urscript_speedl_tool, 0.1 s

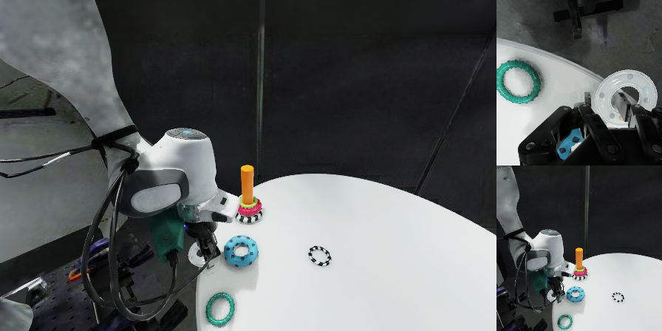R -115 447 315, -2 100 0, -55 -1 84, 40. Camera 473, -1 48 88, 100 1 0

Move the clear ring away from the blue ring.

speedl(in_tool([-0.001, 0.001, 0.021, 0.00, 0.00, 0.00]), a=5)
rq_move(138)
